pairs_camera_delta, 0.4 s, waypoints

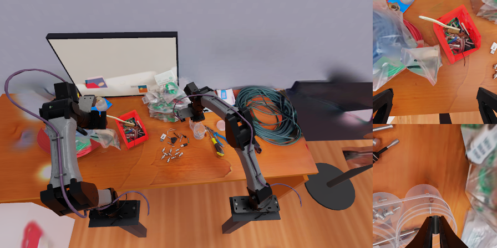R 41 -28 1116, -12 41 91, -26 -89 37, 7. L -369 -4 816, -3 14 99, 100 -3 3, 90. Camera 977, 1 -56 -83

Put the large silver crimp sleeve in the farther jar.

R: position x=+3 y=+10 z=+10 rotation rx=-1.0 ry=+0.6 rz=-0.3 grip=-7 | L: position x=+0 y=+0 z=+0
